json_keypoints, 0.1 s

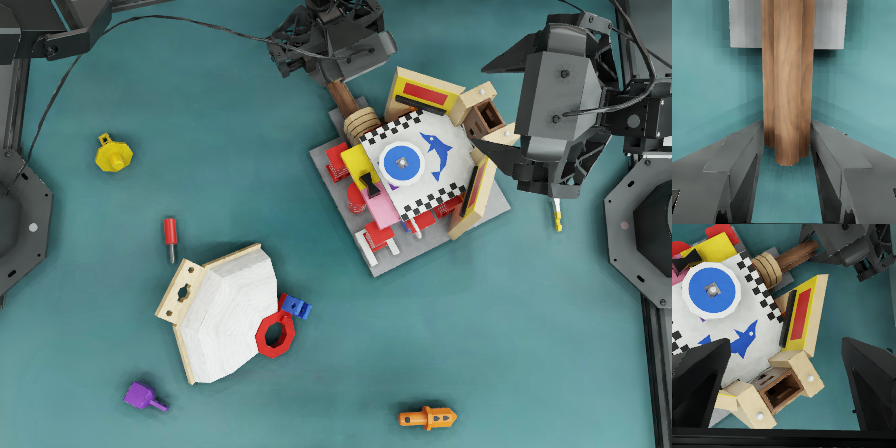R 74 -147 254, 35 59 -73, 93 -10 36, 63. L 222 2 21, -22 -12 -97, -47 88 0, 23. Camera -158 14 784, 21 -3 -98, 0 -100 3
{"right": {"points": [33.0, -217.8, 341.6, 35.9, -143.1, 238.9, 113.0, -151.1, 268.9]}, "left": {"points": [248.1, 15.7, 137.6, 211.5, 20.8, 21.4, 231.9, -17.0, 21.3]}}

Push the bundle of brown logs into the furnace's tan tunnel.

{"right": {"points": [33.0, -217.8, 341.7, 35.9, -143.1, 238.9, 113.0, -151.0, 269.0]}, "left": {"points": [229.3, 5.8, 159.5, 199.0, -4.1, 43.3, 208.3, -21.7, 44.1]}}
